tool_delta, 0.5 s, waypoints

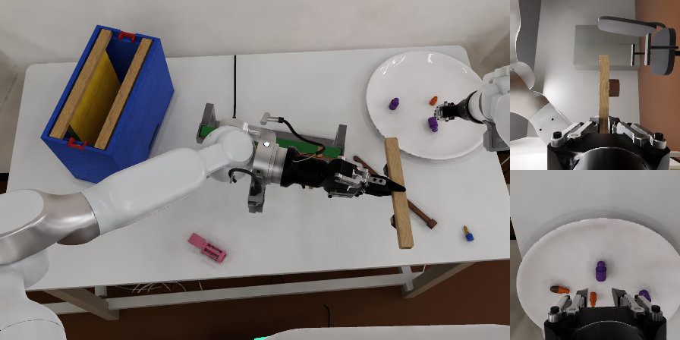R 447 1005 589, -3 90 43, -100 0 -8, 37. L 233 742 293, 97 0 -23, 0 100 -1, 14. Camera 1081, 0 91 40, 100 0 0

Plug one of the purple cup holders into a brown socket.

R511503555500500498500 L500500500500500500486
